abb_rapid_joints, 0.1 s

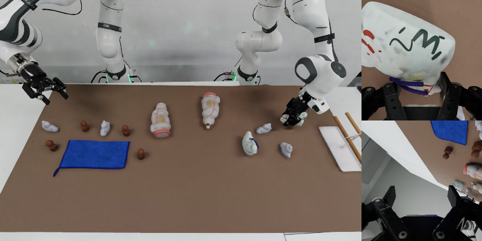R joints -76 -22 33 -140 76 94 24, 481 -510 261, 58 69 -45, -80 34 -50, 84. L joints -7 -9 17 -144 -7 132 -54, 418 516 48, -4 -16 -99, 97 -26 0, 63. Camera 1036 -40 875, -59 2 -80, 1 100 2
T_ROB_R: MoveAbsJ [-76.3,-22.0,33.2,-139.5,76.3,94.5,24.1], vmax, fine, tool0;
T_ROB_R: g_MoveTo 84.4;
T_ROB_L: MoveAbsJ [-7.5,-8.9,17.3,-144.4,-7.4,131.8,-54.2], vmax, fine, tool0;
T_ROB_L: g_MoveTo 62.9;

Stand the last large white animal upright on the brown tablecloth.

T_ROB_R: g_MoveTo 84.8;
T_ROB_L: MoveAbsJ [-8.7,-4.5,16.2,-141.3,-10.9,133.3,-59.8], vmax, fine, tool0;
T_ROB_L: g_MoveTo 22.3;
